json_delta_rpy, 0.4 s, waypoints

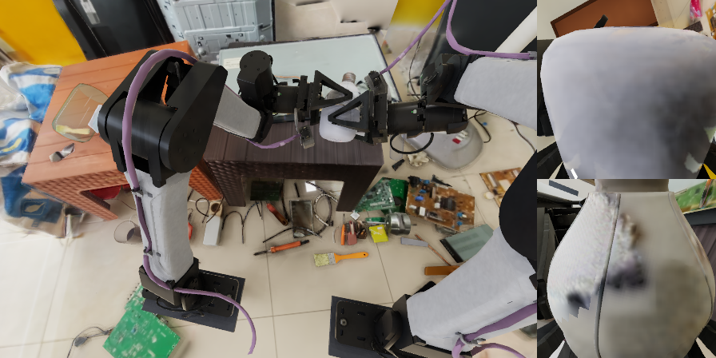R 360 -63 123, 5 93 -36, 34 -35 -87, 74. L 401 -63 139, -1 -100 2, 39 -3 -92, 78. Camera 48 -6 512, 40 15 -91, 18 -98 -9

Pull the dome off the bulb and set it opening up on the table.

{"right": {"position": {"x": -18.5, "y": -3.2, "z": -4.4}, "rotation": {"roll": -0.2, "pitch": 0.2, "yaw": 0.7}, "grip": 0.64}, "left": {"position": {"x": 18.9, "y": 4.4, "z": 9.4}, "rotation": {"roll": -0.1, "pitch": -0.5, "yaw": 1.9}, "grip": 0.65}}
